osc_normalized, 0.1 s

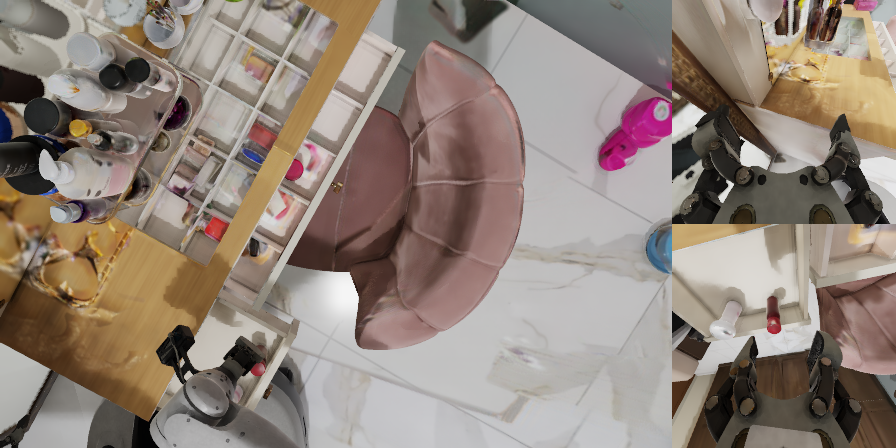R 338 -207 197, 0 -13 -99, 77 -63 8, 73. L 258 246 221, 96 -15 -26, -15 -99 -1, 121. Camera 722 -395 1312, -11 1 -99, 0 -100 -1

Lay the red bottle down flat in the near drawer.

[-0.011, 0.006, -0.016, -0.013, 0.025, 0.022, -0.12, 0.000, 0.000, 0.000, 0.000, 0.000, 0.000, -1.00]
